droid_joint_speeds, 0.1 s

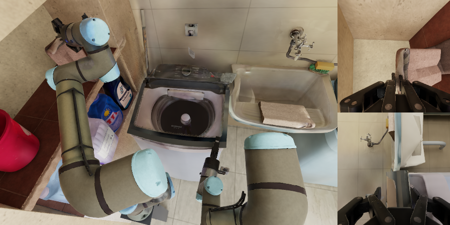R joints 3 -109 -144 -95 11 80, 385 -60 98, 99 -13 -4, -4 2 -100, 71. L joints -59 -83 -89 -31 124 258, 485 617 658, 36 87 -33, -13 -30 -94, 9. Camera -52 -3 1047, 51 22 -83, 21 -97 -13

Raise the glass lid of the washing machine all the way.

[0.00, 0.00, 0.00, 0.00, 0.00, 0.00, 0.20, 0.63, -0.30, 0.09, 0.28, 0.25, -0.08, 1.00]
